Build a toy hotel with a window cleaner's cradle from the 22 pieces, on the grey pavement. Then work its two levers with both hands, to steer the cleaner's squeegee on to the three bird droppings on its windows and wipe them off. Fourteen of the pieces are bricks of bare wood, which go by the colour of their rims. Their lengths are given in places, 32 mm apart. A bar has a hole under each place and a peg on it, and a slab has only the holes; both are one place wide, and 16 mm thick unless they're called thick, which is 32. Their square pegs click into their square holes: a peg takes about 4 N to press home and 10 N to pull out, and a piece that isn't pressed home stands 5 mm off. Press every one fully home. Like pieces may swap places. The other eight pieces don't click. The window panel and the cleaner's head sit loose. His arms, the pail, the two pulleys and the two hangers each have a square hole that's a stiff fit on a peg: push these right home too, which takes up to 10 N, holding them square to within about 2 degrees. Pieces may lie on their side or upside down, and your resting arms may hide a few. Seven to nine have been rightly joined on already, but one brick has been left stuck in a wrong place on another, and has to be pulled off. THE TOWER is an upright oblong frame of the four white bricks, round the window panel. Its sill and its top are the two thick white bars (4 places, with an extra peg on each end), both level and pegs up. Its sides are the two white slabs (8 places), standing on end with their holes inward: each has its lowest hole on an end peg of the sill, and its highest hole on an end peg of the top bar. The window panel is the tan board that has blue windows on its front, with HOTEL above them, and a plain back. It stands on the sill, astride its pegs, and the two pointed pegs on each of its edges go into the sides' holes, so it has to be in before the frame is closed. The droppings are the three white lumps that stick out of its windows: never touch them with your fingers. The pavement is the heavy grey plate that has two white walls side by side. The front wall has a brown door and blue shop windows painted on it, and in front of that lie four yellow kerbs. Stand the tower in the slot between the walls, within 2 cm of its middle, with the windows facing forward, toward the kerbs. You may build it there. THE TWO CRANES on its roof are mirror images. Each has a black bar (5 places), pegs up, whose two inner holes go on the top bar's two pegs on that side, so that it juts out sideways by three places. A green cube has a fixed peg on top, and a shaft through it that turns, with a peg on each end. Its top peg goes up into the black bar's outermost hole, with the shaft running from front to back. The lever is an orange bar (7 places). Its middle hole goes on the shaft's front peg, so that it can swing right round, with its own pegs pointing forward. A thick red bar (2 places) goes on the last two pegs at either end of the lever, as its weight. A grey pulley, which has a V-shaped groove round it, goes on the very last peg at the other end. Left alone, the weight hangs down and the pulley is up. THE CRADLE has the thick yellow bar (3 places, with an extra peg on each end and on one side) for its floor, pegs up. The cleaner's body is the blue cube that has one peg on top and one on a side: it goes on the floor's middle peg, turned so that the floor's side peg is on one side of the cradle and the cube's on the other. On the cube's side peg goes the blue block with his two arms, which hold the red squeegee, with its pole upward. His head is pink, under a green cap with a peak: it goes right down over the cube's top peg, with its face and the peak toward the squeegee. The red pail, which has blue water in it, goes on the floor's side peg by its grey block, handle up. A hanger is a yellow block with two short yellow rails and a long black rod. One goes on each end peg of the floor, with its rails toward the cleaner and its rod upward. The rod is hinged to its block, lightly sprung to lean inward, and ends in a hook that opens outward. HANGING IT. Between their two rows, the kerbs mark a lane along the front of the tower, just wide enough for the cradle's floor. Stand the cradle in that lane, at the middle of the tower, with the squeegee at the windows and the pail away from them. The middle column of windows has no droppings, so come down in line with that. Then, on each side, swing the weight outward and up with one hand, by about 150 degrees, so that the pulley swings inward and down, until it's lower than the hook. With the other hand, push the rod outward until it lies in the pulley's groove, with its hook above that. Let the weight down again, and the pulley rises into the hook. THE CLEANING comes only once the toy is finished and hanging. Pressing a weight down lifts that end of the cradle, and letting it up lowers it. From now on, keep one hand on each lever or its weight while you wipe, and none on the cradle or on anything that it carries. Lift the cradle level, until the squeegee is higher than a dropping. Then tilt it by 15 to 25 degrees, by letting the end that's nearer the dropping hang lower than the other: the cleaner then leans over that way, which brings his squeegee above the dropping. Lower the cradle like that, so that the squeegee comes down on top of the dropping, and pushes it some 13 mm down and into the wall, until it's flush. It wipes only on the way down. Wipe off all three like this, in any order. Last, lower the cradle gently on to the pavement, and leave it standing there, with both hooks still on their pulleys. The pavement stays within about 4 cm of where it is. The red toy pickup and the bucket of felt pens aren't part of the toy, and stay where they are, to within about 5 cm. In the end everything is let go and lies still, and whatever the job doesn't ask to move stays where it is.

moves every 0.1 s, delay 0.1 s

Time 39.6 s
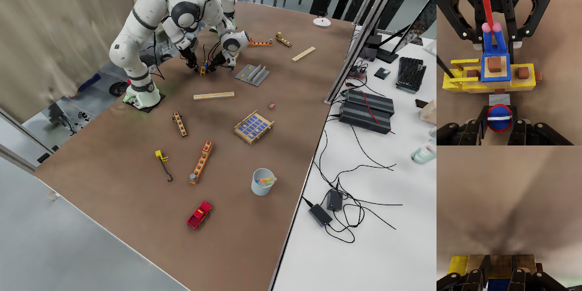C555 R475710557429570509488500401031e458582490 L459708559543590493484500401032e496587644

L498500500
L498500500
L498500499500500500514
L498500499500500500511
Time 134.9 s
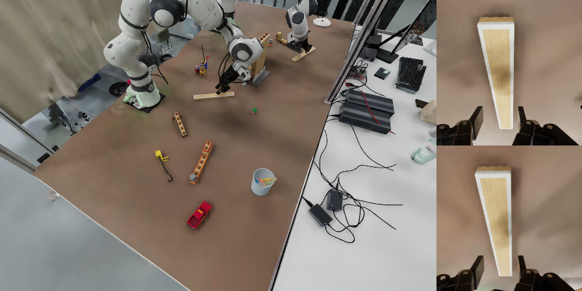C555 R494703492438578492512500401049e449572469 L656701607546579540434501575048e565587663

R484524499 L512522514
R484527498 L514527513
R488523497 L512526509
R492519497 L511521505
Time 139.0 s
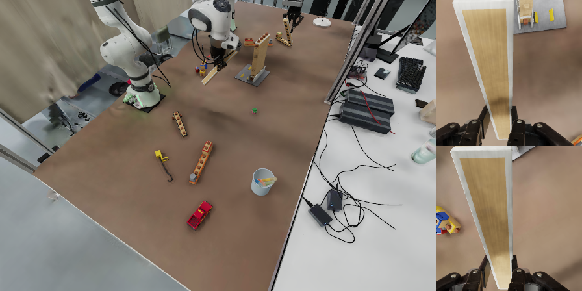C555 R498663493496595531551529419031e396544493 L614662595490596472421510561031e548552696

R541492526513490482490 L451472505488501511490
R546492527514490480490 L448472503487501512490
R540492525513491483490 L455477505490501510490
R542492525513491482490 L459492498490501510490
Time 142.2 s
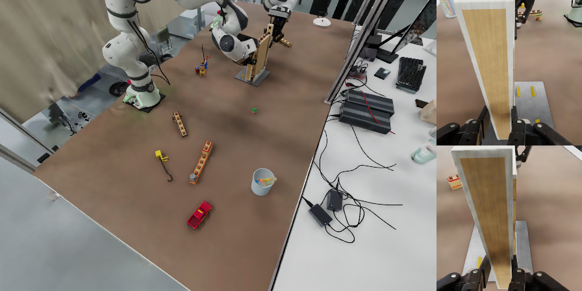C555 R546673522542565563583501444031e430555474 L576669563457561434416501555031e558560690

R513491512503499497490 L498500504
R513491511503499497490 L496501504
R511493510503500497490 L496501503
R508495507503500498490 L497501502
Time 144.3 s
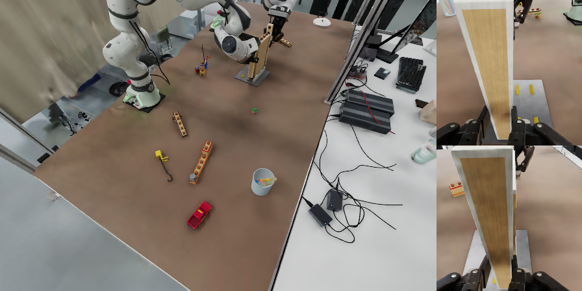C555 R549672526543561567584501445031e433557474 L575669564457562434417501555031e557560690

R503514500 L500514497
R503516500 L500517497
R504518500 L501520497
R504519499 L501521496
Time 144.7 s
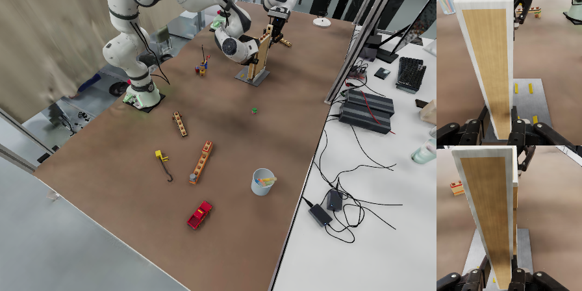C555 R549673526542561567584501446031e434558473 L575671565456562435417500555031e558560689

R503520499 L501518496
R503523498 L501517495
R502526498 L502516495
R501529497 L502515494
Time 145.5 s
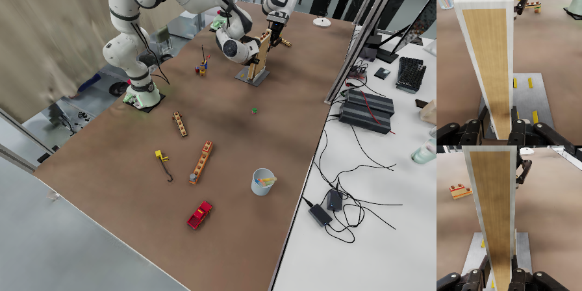C555 R550673527543559569584501446031e435559472 L574678565456562435417499555031e561563688

R497535495496500502490 L503509493
R497535495496500502490 L503507493
R497535495496499502490 L503505492
R497535495495499502490 L504505492
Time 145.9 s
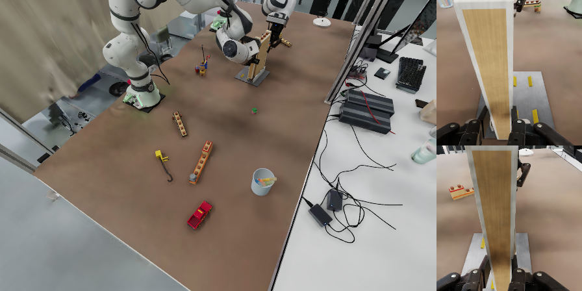C555 R551673527543558569584501446031e435559472 L574679566456562435417499555031e562564688

R496535495495499502490 L504505492
R496535495495499502490 L503504493
R496535495495499502490 L501503494
R496535495495499502490 L500502495
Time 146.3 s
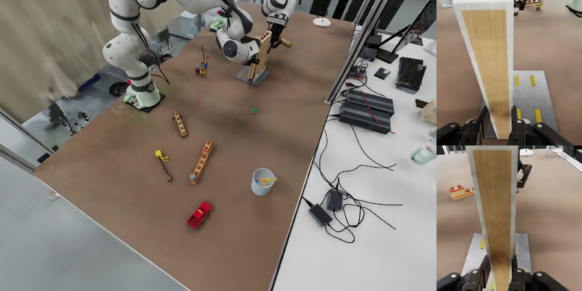C555 R551673528543558569584501446031e436559472 L575680565457563435416500555031e563564687

R496535495495499502490 L499500496
R496535495495499502490 L499500496
R496535495495499502490 L499500496
R496535495495499502490 L499500496
R496535495495499502490 L499500496
R496535495495499502490 L499500496
R496535495495499502490 L499500496
R496535495495499502490 L499500496
R496535495495499502490 L499500496
R496535495495499502490 L499500496
R500500500500500500490 L500500500
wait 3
L499500498
L499501496
L499501496
L499501496
L498501498
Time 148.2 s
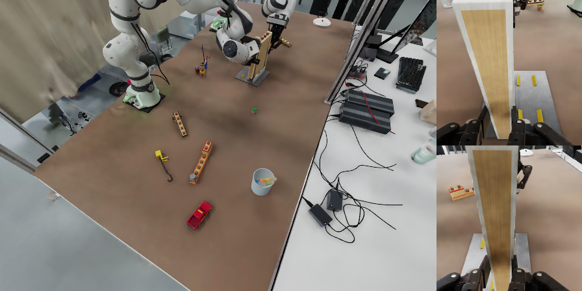C555 R551673527544558569584501446031e436559472 L576680564457562434416500555031e563565687

L498501499
R499502501 L498501499
L498501499
L498501499
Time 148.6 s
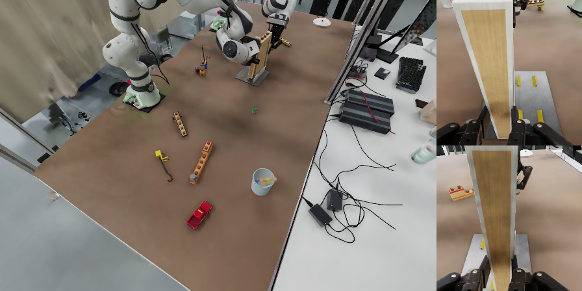C555 R551673527544558569584502446031e436559472 L576680564457562434416500554031e563565687

L498501499
L498501499
L498501499
L498501499
L498501499
L498501499
R499500499500500499490 L500500500500501501490
R499499498501500498490 L501500501
R499498497501500497490
R498498496502500497490
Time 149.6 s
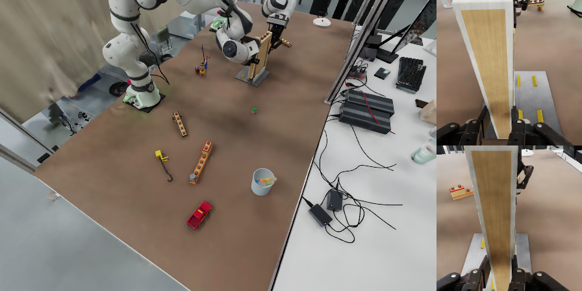C555 R550673528544558569584500446031e435559471 L576680564457562434416500554031e563565687

R498497494502501496490
R498497493503501496490 L501500502
R498497493503501497490 L501500502
R499496494503501498490 L501500502
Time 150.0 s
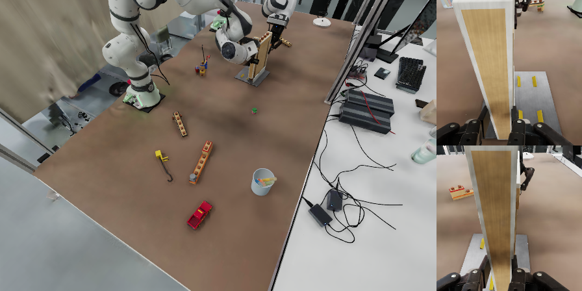C555 R550674527545556569584498446031e435559471 L576680564457562434416500555031e564565687

R500495496503501499490 L501500502
R500494497 L501500503
R500494498 L501500503
R500494497 L501500503
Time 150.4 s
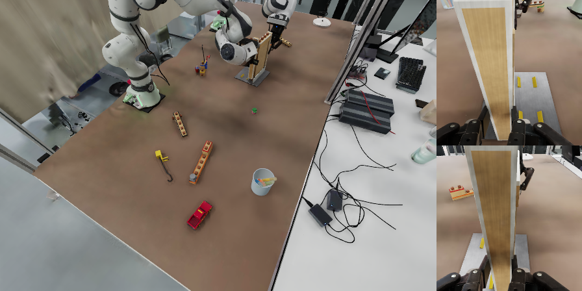C555 R550674527546555570584498446031e435559470 L576680563457562434416500555031e564566687

R500496497 L501500503
R499497498 L501500503
R499498499 L501500503
R499498500 L501500503
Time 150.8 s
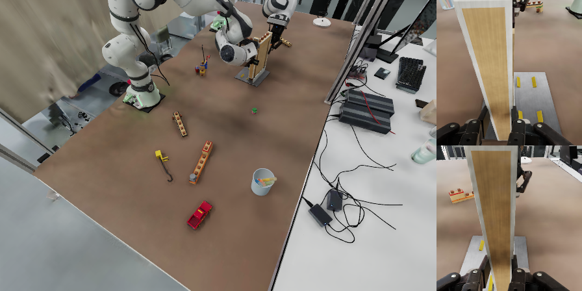C555 R550673526546554570584499446031e435559470 L576680563456561434417500555031e564566687

R498498500 L501500503
R498498500 L501500503
L501500503
L500500503
L500500502
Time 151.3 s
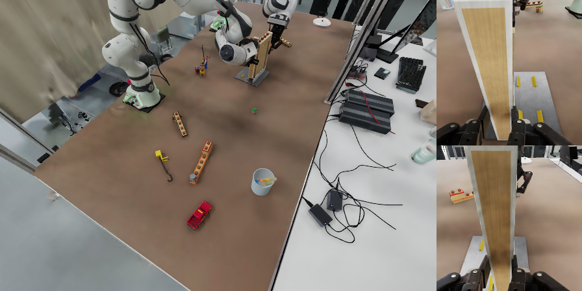C555 R550672526546554570584498446031e435558470 L576680564456561434417500555031e564566687

hold
hold
hold
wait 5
R502501500
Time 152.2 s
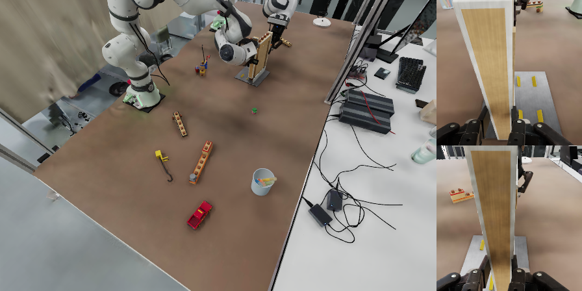C555 R550672526546554570584498446031e434558470 L576680564456561434417499555031e564566687

R502501500500501501490 L499499501
R503501499
R503501499
R503502500
R503504500
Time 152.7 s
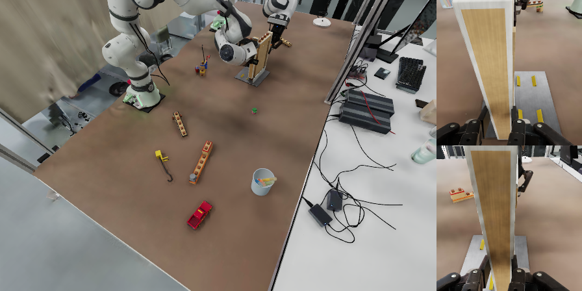C555 R550673526546554570584498446031e434558471 L576680564456562435417499555031e564566687

R502505500 L499499499
R503507500 L498499497
R502508500 L499499497
R502510500 L499499497
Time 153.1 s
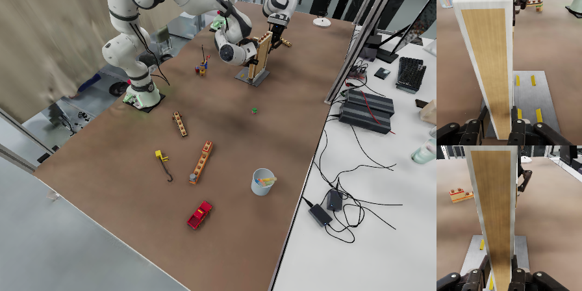C555 R550673526546554570584499445031e434558471 L576680564456562435417499555031e564565688

R502509500 L499499496
R503509500 L499499496
R504508500 L499499497
R504507500 L499499497
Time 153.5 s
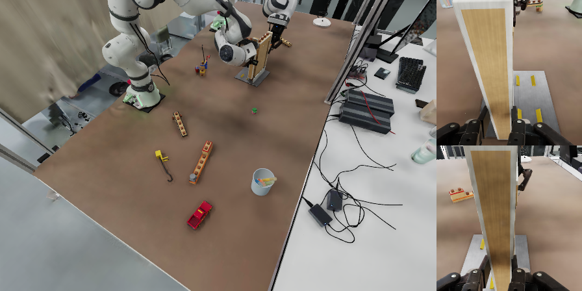C555 R549673526546554570584499445031e435558471 L576680564456562435417499555031e564565687

R504507500 L500499497
R504507500 L501499497
R504507500 L501499497
R504507500 L501499497
R503506500 L501499497
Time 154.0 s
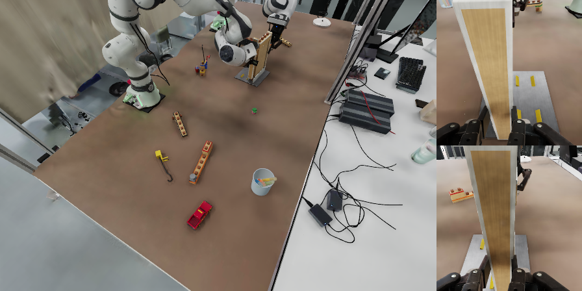C555 R550674526546554570583499445031e435559470 L576680564456562435417499555031e564565687

R502504501 L501499497
R501501501 L501499498
R501499501 L501499498
R500496501 L501499498
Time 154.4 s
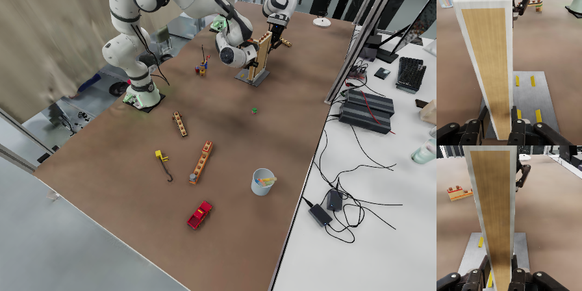C555 R550676526546555570583500445031e437560470 L576680564456562435417499555031e564565687

R500496501 L501500498
R500496501
R500496500
R499497499
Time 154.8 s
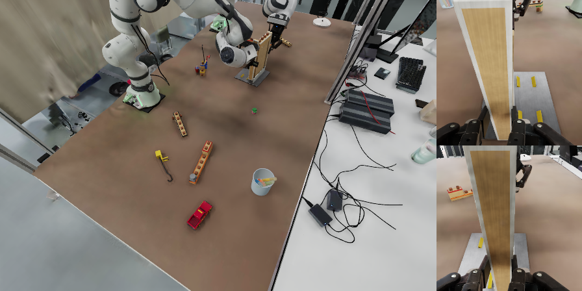C555 R550676526546554570584499445031e437560470 L576680563456562435417500555031e564565687

R499498499
R499498498
R499498498
R499502498 L501501500499500502490
R499506498
R499510498
R499513498
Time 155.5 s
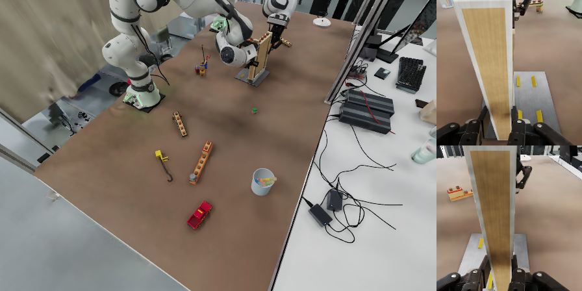C555 R550676526546554570584499445031e437560470 L576680563456562435417499555031e564566687

R499513498
R499515499 L500500500
R499516499 L500501500
R500515499
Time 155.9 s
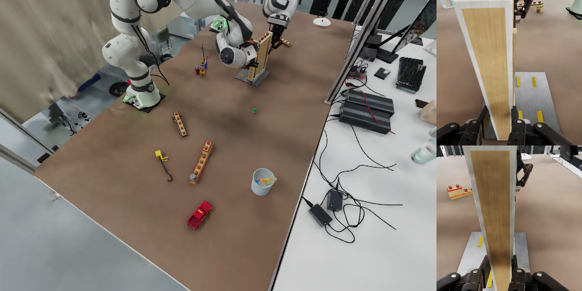C555 R550678526546555570584499445031e438561469 L576680563456561434417499555031e564566687

R500515500
R501515500 L499501500
R501513500 L498501500
R502511500 L498501500
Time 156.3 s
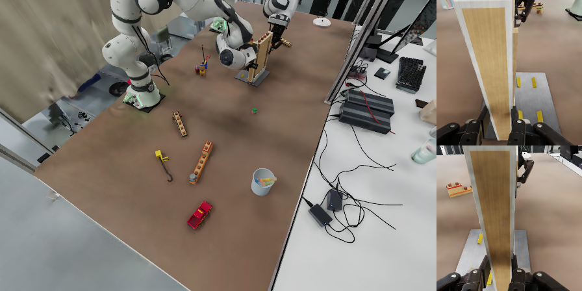C555 R550679526547555569584498445031e438562469 L576680564455561434417498555031e565566687

R502509501 L498501500
R502508501 L498501500
R502508501 L499501500
R502508501 L499501500
R502507501 L499501500
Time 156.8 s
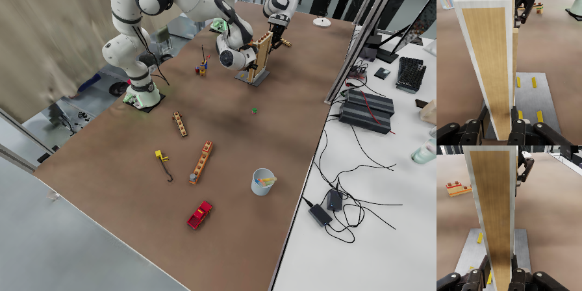C555 R550681526547555569584499445031e439562468 L576680563455561434417498555031e565566687

R502506501 L499501500
R502503501
hold
hold
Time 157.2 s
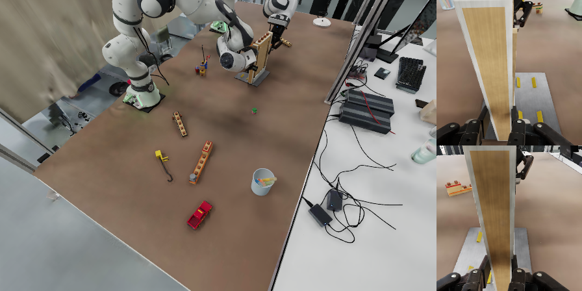C555 R550682526546554570584499445031e440563468 L576680563455561434417499555031e565566687

hold
hold
hold
hold
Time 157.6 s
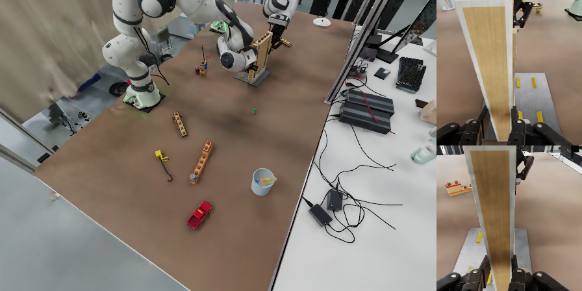C555 R550682526546554570584499445031e441564468 L576680563455561434417499555031e565566687

hold
R501499500499501500490
R501499501 L499501500
R502499502498501501490 L499501499502500499490
R502499502
R502499502 L499501498503500498490
R501499501 L499501498503500498490
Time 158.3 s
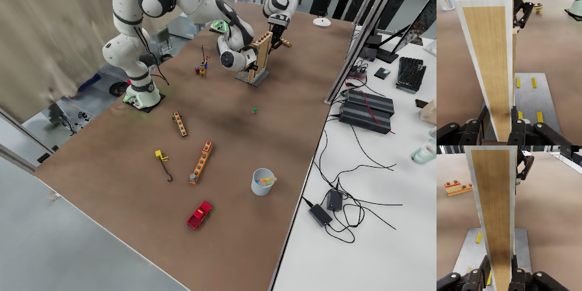C555 R551682527547555569583499445031e441564469 L576680563455560434417499555031e565566687

R501499501 L499501498503500498490
R501499501 L498501498503500498490
R501499501 L498501498503500498490
R501499501 L498501498503500498490
R501499501 L498501498503500498490
R501499501 L498501498503500498490
R501499501 L499501498503500498490
R501499501 L499501498503500498490
L499501498503500498490
L500501500503500499490
L500501500503500499490
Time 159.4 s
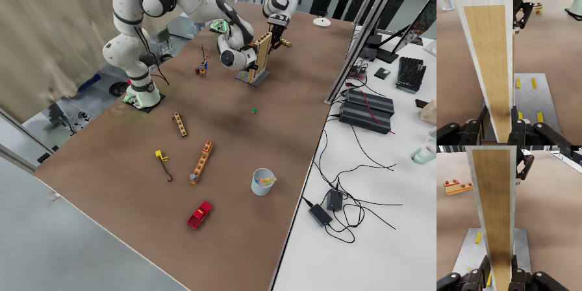C555 R551682527547556569583498445031e441563469 L576680563455561434417499556031e565566687

L500501500503500499490
hold
hold
R499498499 L500500500502500499490
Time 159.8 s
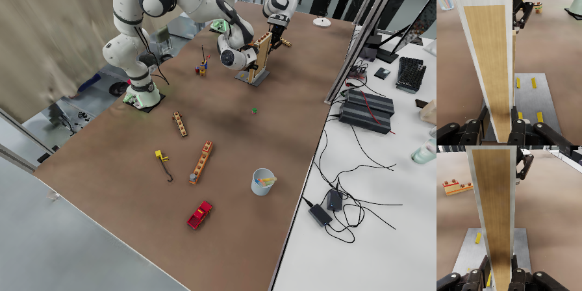C555 R551682527547556568583499444031e441563469 L575680563455561435417499556031e565566687

R499497500 L499500501501500499490
R499497500 L499500501500500498490
R499498500 L498499501
R500498501501499499490 L498499501
R500498502502499498490 L498499501
R501498502503499497490 L498500501498500499490
R501498503503499497490 L497500500
R501498503503499497490 L496500499497500500490
R501498503503499497490 L496500498497500501490
R501498503503499497490 L495500497496500501490
R501498503503499497490 L495500496496500502490
R501499503503499497490 L495500496496500501490
